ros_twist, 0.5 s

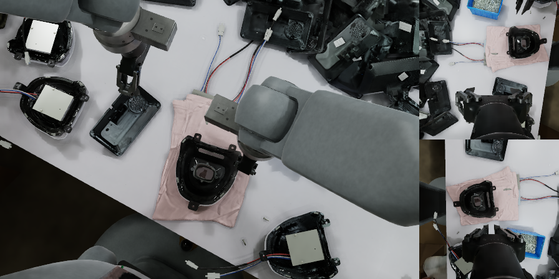R 351 -45 121, -1 1 -100, 100 3 -1, 15. L 406 207 162, 6 -5 -100, -99 -13 -5, 101. Camera 192 -46 950, 19 10 -98, 48 -88 0

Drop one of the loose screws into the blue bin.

right_twist: {linear: {x: -0.084, y: -0.080, z: -0.009}, angular: {x: -0.25, y: -0.01, z: -0.17}}
right_gripper: {position: 0.015}
left_twist: {linear: {x: 0.000, y: 0.000, z: 0.000}, angular: {x: 0.00, y: 0.00, z: 0.00}}
left_gripper: {position: 0.102}
